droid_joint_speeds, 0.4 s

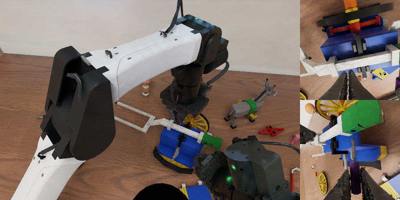R joints 38 42 15 -11 7 70, 218 -111 118, 71 37 -61, -28 -65 -71, 11. L joints -42 133 131 -89 1 -9, 320 -58 149, -2 -1 -100, -58 -82 1, 0. Camera -25 2 567, 70 4 -71, 9 -100 3

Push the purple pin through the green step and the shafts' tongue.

[0.00, 0.00, 0.00, 0.01, 0.00, 0.00, 0.94, 0.01, 0.02, 0.04, -0.02, 0.01, 0.00, 1.00]
